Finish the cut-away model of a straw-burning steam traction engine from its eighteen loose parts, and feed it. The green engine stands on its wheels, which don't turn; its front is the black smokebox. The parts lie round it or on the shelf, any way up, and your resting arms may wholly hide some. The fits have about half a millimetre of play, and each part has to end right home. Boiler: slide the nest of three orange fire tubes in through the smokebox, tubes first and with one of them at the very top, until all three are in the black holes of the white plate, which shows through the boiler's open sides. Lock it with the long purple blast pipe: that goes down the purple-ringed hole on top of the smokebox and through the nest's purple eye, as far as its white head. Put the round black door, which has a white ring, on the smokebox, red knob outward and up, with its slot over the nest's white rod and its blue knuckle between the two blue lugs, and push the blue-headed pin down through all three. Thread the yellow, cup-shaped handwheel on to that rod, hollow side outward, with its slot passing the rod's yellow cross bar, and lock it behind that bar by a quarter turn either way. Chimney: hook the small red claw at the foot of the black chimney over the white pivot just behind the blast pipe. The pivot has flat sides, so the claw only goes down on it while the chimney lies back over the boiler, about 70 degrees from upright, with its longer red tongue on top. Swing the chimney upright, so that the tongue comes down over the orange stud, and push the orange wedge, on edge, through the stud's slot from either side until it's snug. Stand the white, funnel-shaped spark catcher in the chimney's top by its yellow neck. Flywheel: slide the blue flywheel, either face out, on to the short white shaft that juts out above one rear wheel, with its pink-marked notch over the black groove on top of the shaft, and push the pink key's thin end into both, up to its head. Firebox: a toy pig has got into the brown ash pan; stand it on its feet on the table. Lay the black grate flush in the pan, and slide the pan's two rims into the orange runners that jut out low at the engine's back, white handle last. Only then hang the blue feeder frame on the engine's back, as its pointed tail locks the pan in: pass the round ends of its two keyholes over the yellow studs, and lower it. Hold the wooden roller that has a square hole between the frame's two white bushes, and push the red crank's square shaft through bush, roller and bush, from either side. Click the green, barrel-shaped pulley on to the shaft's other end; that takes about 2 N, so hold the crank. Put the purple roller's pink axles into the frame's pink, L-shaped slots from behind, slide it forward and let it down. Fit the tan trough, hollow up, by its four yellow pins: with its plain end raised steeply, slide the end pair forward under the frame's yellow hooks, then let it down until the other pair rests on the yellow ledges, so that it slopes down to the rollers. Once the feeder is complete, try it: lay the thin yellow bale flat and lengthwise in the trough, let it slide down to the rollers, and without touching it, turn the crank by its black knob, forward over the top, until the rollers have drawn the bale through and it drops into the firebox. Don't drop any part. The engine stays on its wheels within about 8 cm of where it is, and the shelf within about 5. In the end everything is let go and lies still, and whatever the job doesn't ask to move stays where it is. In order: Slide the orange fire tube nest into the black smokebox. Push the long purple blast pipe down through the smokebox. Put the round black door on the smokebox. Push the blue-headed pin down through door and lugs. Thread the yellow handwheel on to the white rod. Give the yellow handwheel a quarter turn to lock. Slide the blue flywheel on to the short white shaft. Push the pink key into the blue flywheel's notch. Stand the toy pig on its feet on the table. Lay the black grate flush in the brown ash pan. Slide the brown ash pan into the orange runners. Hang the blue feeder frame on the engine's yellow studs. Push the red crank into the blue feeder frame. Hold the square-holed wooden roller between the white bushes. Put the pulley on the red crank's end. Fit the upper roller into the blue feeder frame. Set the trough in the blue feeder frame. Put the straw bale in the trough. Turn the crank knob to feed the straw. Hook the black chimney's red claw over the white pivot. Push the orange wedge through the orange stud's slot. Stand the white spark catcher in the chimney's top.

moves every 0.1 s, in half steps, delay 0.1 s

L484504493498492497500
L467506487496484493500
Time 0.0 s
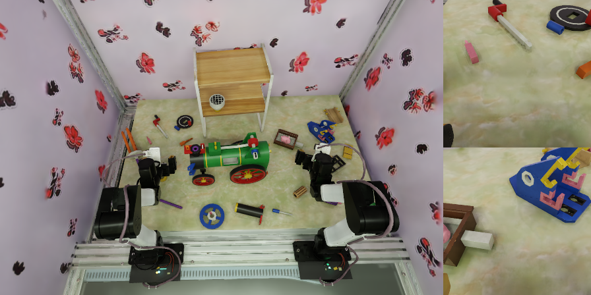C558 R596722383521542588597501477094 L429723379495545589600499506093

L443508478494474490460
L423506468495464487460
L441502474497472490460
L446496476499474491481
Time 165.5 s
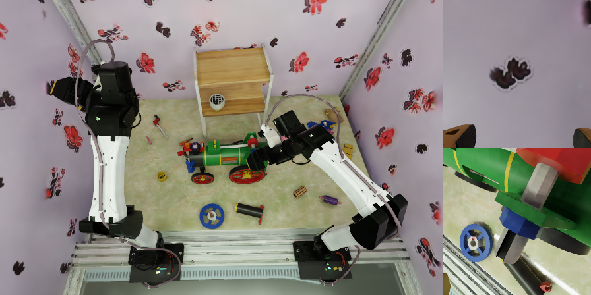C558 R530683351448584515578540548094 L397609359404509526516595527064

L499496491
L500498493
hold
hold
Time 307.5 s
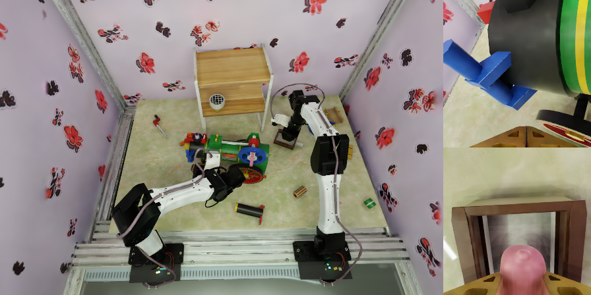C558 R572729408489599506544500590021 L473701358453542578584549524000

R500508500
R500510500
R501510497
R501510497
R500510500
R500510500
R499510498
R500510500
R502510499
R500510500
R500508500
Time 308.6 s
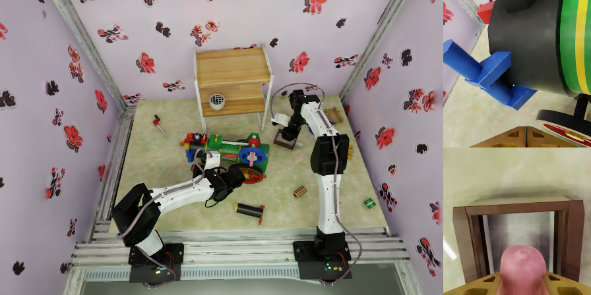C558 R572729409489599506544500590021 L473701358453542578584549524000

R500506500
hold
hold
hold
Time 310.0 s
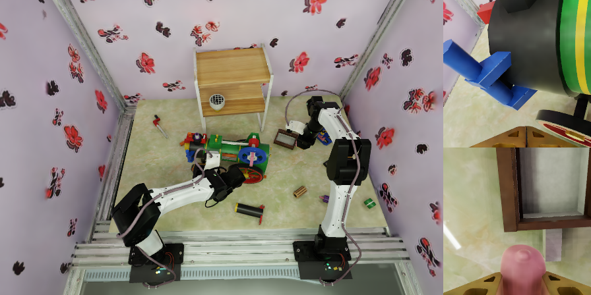C558 R587726392490599504545501590021 L473701358453542578584549524000

R539496479517496502500
R531490489519498501500
R521490492519498501500
R518494487514498501500
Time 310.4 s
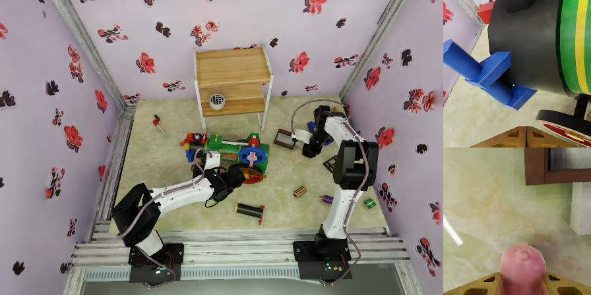C558 R592731386490599504544501590021 L473701358453542578584549524000

R518494487513498502500
R516488495513500502500
R511484496513500502500
R508482498513500502500
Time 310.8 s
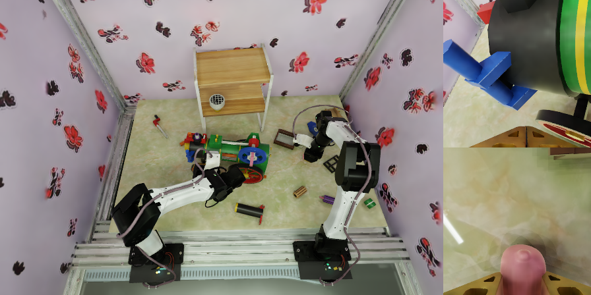C558 R593734384490599503544502590021 L473701358453542578584549524000

R505486497510500501500
R507488496508500502500
R506490494508500502500
R507492491505500501500
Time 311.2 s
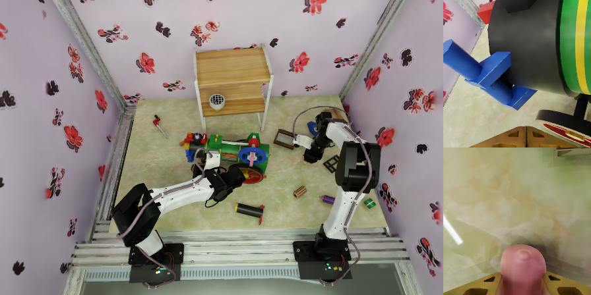C558 R593735383489599504544501590021 L473701358453542578584549524000

R507490491505500501500
R507488491505500501500
R507488491505500501500
R507488491505500501500
R507486491505500501500
R507486491505500501500
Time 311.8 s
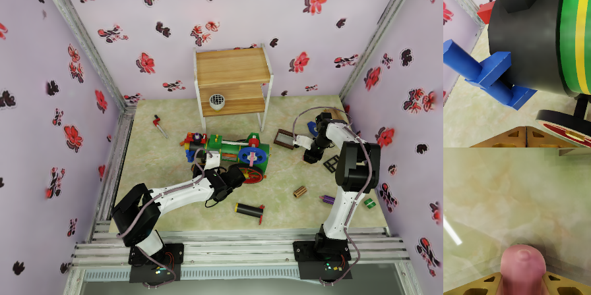C558 R593735383489599505544500590021 L473701358453542578584549524000

R505488492
R504490495
R501492502
R499494503
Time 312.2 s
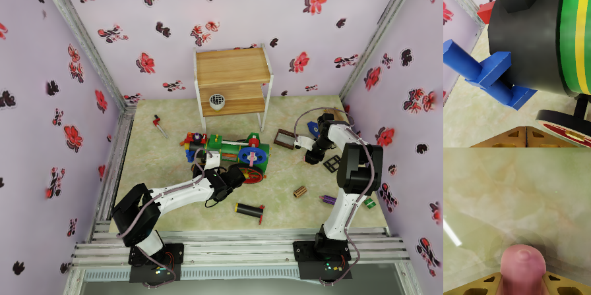C558 R594735382489599506544500590021 L473701358453542578584549524000

R500494504
R499494503
R499496503
R499496503
hold
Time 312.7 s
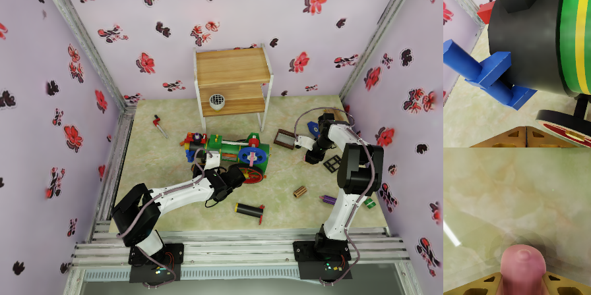C558 R594734382489599506544499590021 L473701358453542578584549524000

hold
R500502504
R500506507503500501500
R500510504
R499516503
R500516500500500500500
R500512500
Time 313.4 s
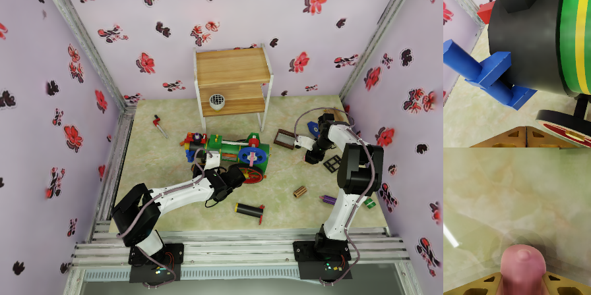C558 R594735382489599507544498590021 L473701358453542578584549524000

R500510500
R500510500
R500510500
R500510500
R500508500
R500508500
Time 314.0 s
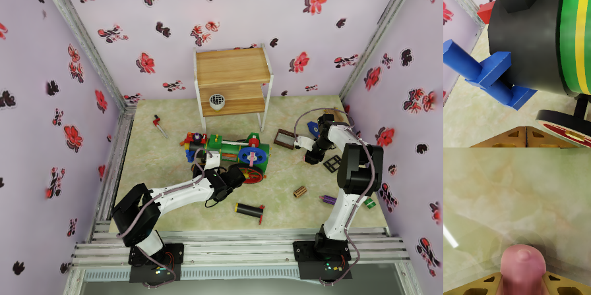C558 R594735382489599507544498590021 L473701358453542578584549524000

R500508500
R500506500
R500506500
R500506500
R499506498
R499506498
R499506498
R499506498
R499506498
R499506498
R499504498
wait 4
R500500500500500500526
R500496500502500499526
R500490493498500501516
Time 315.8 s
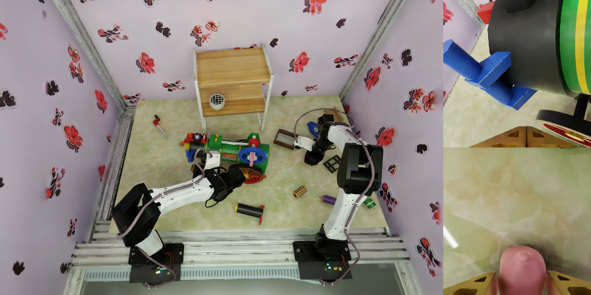C558 R594736382489599507544498590045 L473701358453542578584549524000

R500482484496500500500
R501464474491500501500
R500448465488500503500
R507412480496500500500
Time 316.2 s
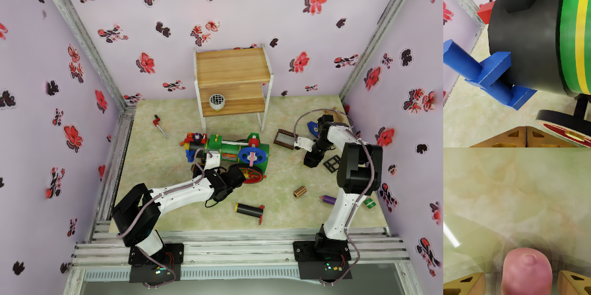C558 R594736380488599504544502590046 L473701358453542578584549524000

R515372505509500499500
R515380514513500499500
R511402507513500499500
R504432491507498500500
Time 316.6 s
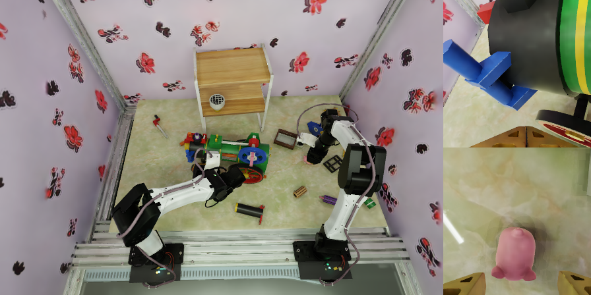C558 R596728382489599505545500589046 L473701358453542578584549524000

R500450488
R502452492
R501452495506498499500
R502454499507500500500
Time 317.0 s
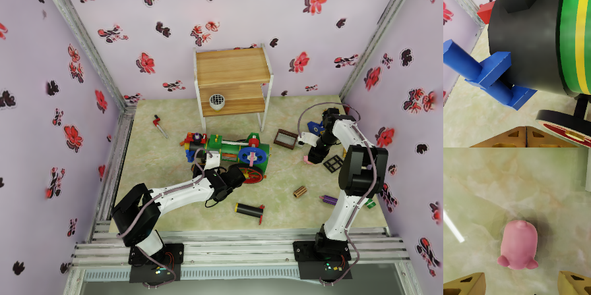C558 R596725380489599504544501590046 L473701358453542578584549524000

R502464503507500500500
R502480503
hold
R499506498
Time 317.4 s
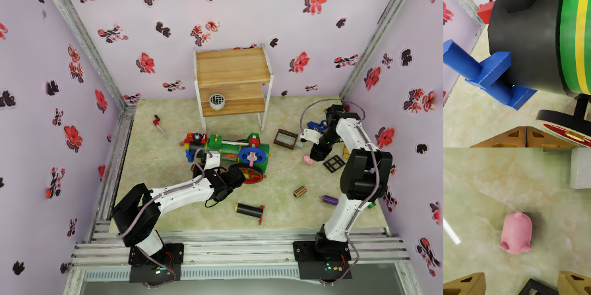C558 R596720381488599508544498590046 L473701358453542578584549524000

R498504501
R499504503
R499504503
R499504503
R499504503
R501504502
R501504502
R501504502
R501504502
R501504502
R501504502
R499504503
R499504503
R501504502
R504504507502512499500
R509504511505522497500
R515504510506538499500
R521504504504550500500
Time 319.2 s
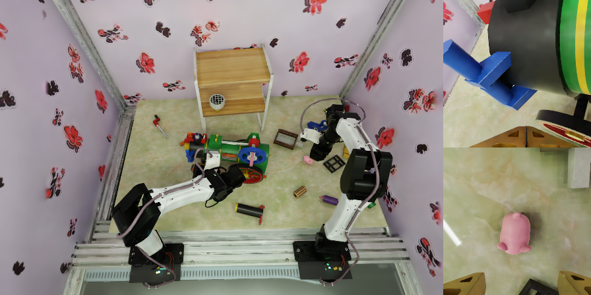C558 R596720382489599509547497588046 L473701358453542578584549524000

R526504494503558501500
R526500489504560500500
R526494489506562499468
R525488492507562496468
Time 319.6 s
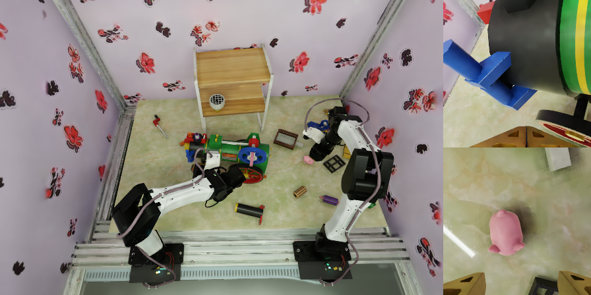C558 R599722381489599512569499572033 L473701358453542578584549524000

R529486494509562495481
R531490493508564493500
R534492491506564494500
R534492491508564493500
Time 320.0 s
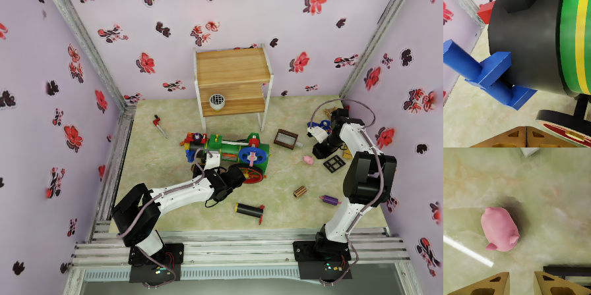C558 R601722380492599515586499551015 L473701358453542578584549524000

R536492490508564493500
R536490490508564493500
R535490493508566493500
R537490492508566493500
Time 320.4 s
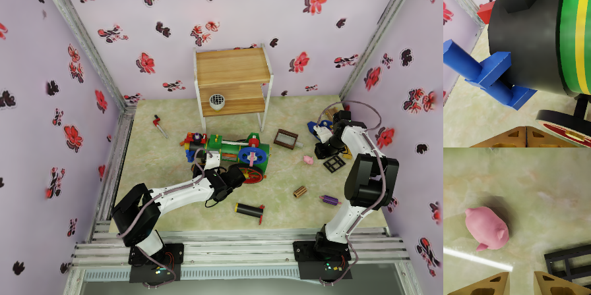C558 R604722379496598518596500526015 L473701358453542578584549524000

R536490490508566493500
R538490489507566491500
R536490490508566490500
R536490490508564490500
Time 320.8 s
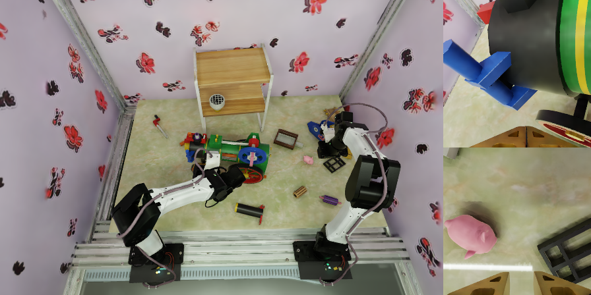C558 R606722378500598518600500499015 L473701358453542578584549524000

R537490488508566490500
R540490488508566490500
R540490488508566490500
R540490488508566490500
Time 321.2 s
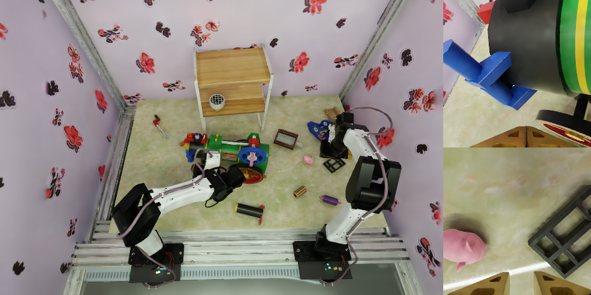C558 R609723377505598518596500472015 L473701358453542578584549524000

R540488488508566490500
R539488487508566490500
R538490485508566490500
R539490484507566489500
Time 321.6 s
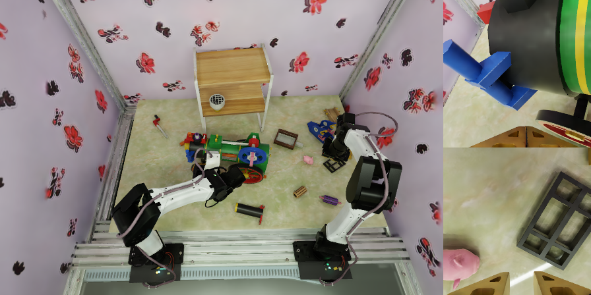C558 R612723377510598517585501447015 L473701358453542578584549524000

R539490484506566490500
R538490482506566490500
R538490485506562490500
R537490488504558491500
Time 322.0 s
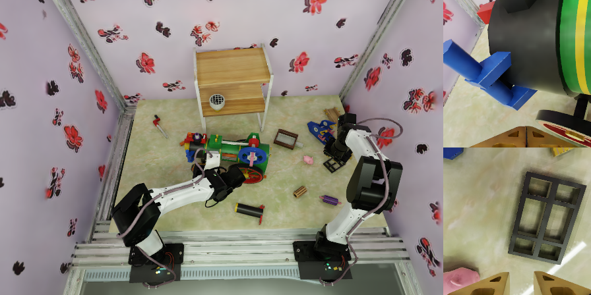C558 R614723376514598516570502428015 L473701358453542578584549524000

R533490490503542489500
R527490491503530489500
R524490493500520488500
R522490494500514488500
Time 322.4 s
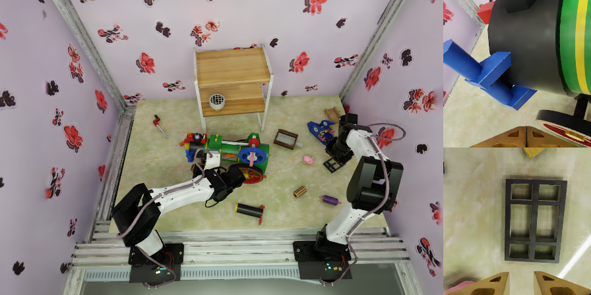C558 R616722376516598515556504417014 L473701358453542578584549524000

R522490494500510488500
R522490494499510487500
R518492494498508489500
R514492496499506491500
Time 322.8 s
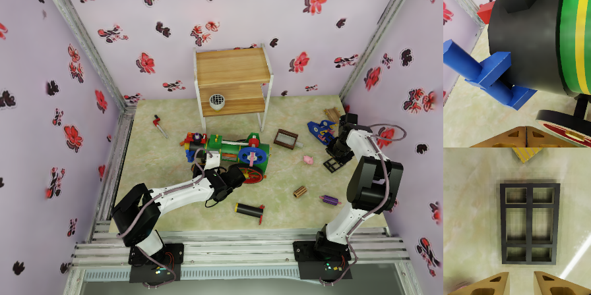C558 R618722375519597514553502415014 L473701358453542578584549524000

R508492498
R503494498
R500494500
R498496501
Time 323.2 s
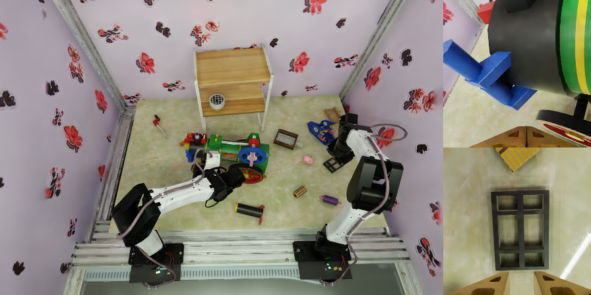C558 R619722375522597513552500414014 L473701358453542578584549524000

R498496501
R498496501
R498496501
R498496501
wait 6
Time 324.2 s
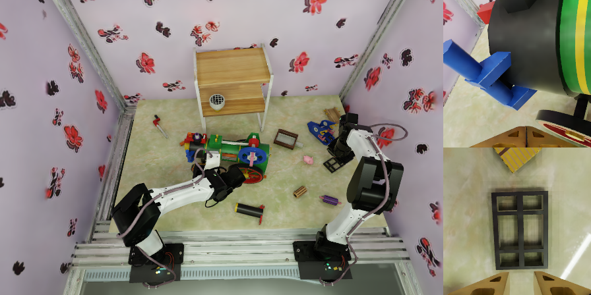C558 R619721375522597514552500414014 L473701358453542578584549524000

hold
R504518511504498500500
R510536524509498499500
R512556521505498501500
R513572511
R509584499493498504500
R504588495490496506500
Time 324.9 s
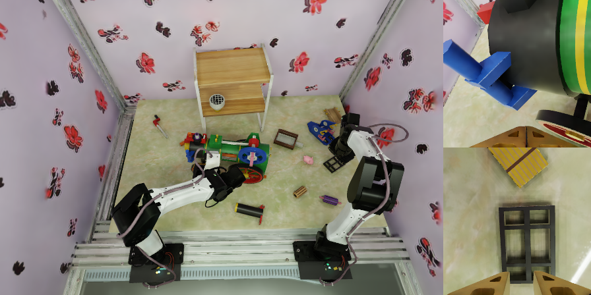C558 R622724377524595518551504414014 L473701358453542578584549524000

R500576496490496506500
R497562495491496505500
R494552494493496504500
R493550492493496504500
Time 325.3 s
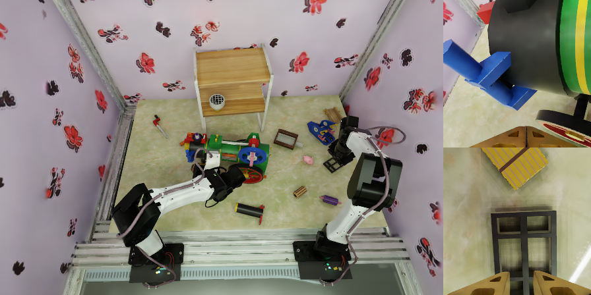C558 R622727378524596517551503414014 L473701358453542578584549524000

R493550492491496505500
R492550491491496505500
R493544492491496505500
R495534496496498505500
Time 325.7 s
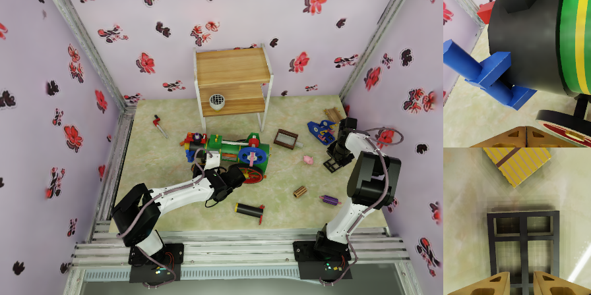C558 R622732376522597514552500414014 L473701358453542578584549524000

R499522503
R503516505
R505516504
R506518503
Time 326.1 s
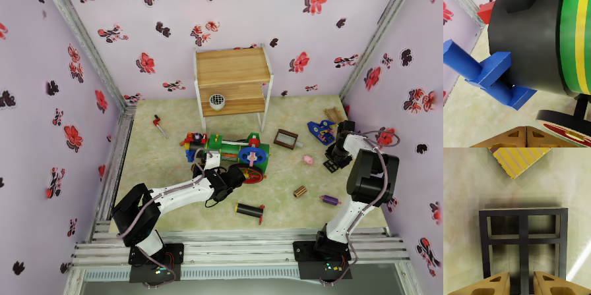C558 R622735377521597514552501415014 L473701358453542578584549524000

R505520501
R503514501
R503508501
hold
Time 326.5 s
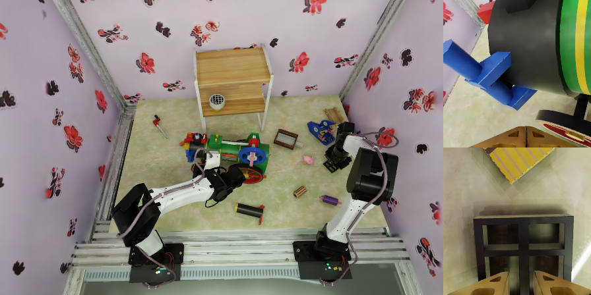C558 R622737377521597514552501415014 L473701358453542578584549524000

hold
hold
hold
R499502498500500500486
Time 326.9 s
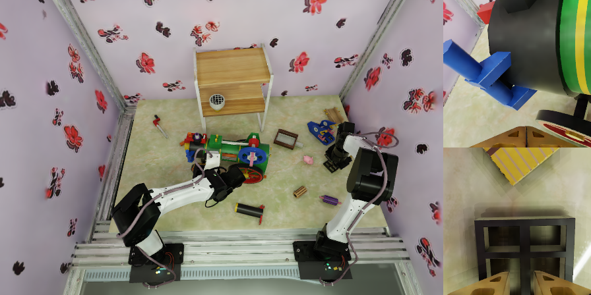C558 R622737377521597514552501415014 L473701358453542578584549524000

R499500498500500500486
R499500498500500500495
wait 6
R491482493496494500496
R483462487490488503496
R472444503495472503496
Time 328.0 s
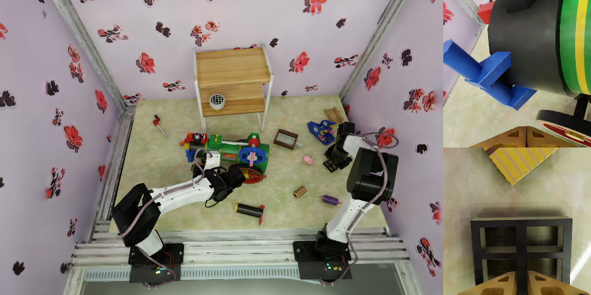C558 R622738377521597514553501415006 L473701358453542578584549524000

R461424521500458500496
R457420533504448500496
R452418545511442498496
R450424546511442498496
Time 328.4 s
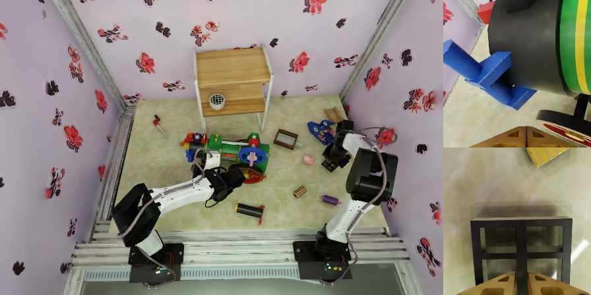C558 R618734379516598515569499427006 L473701358453542578584549524000

R450432541509442499496
R450434541508440498496
R450436541509440499496
R450438541509440499496
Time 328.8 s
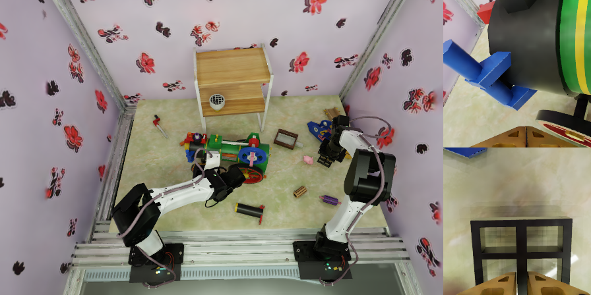C558 R612730383512598519586500448006 L473701358453542578584549524000

R449440539509440499496
R446444539509440499496
R445448537507438500496
R445452537507438500496
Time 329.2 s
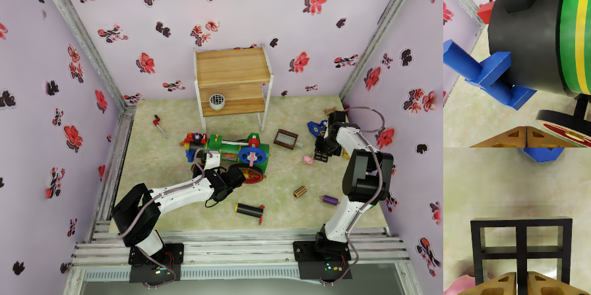C558 R605727387506597523596501473006 L473701358453542578584549524000

R445456537507440500496
R444464535504440500496
R443472533503440501496
R444478531500438500496
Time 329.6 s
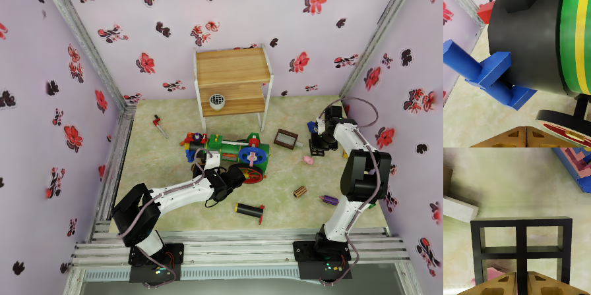C558 R599723391500597526600500501006 L473701358453542578584549524000

R443480529501438502495
R443480529501438502495
R443480529501438502495
R441480530499440503495
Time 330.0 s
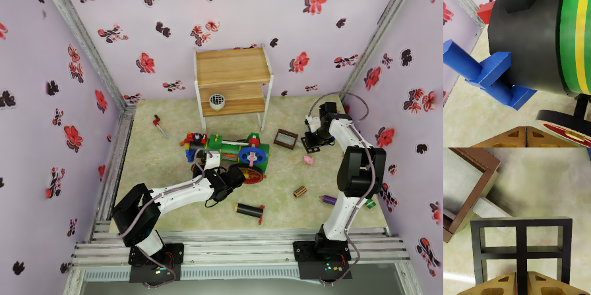C558 R593723395493597525596500528006 L473701358453542578584549524000

R440482528499440503495
R440482524499440503495
R439484519499438503495
R439486519498438504495
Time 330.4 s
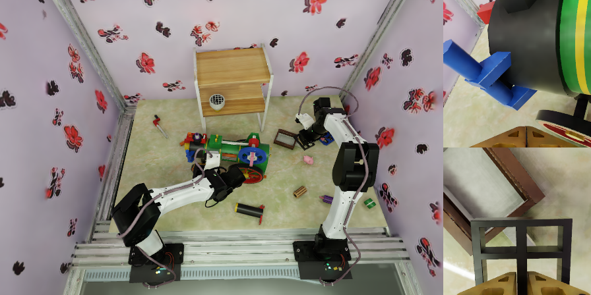C558 R587723400487597522585499553006 L473701358453542578584549524000

R439488519498438504495
R438490518498438504495
R439490515498438504495
R441494514499442505495
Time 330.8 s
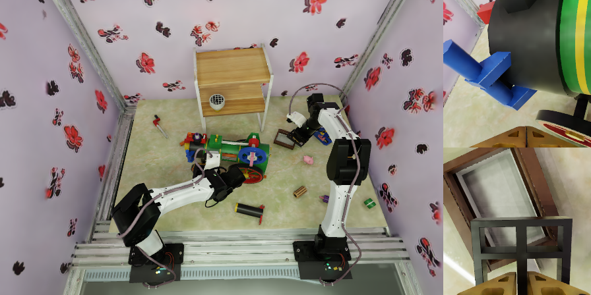C558 R581724404482597517567499574006 L473701358453542578584549524000

R447498513499448505495
R451500508499454505495
R459502505499466505495
R465500504500476504495
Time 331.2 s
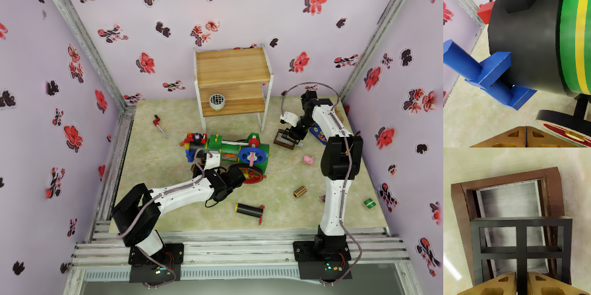C558 R576726407479597514550498587006 L473701358453542578584549524000

R470498504500482504495
R470498508500486504495
R469500511501486506495
R469502511501488506495
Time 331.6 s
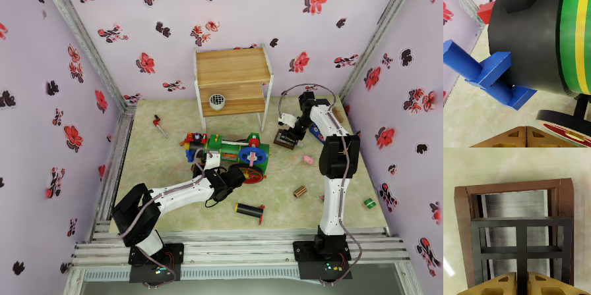C558 R575728408479597512545498589006 L473701358453542578584549524000

R473496509501490506495
R474490511503492505495
R476486510503494505495
R476484510503494505495
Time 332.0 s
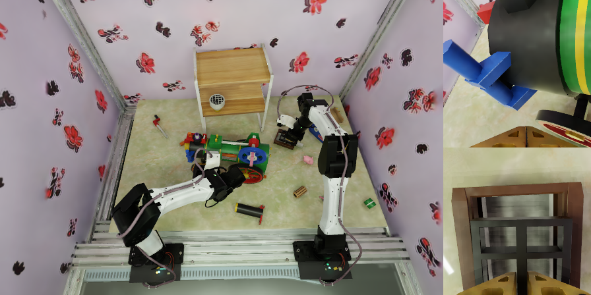C558 R575730407479597511543499590006 L473701358453542578584549524000

R476484510503494505495
R476484510503494505495
R480488505501496506495
R486494496
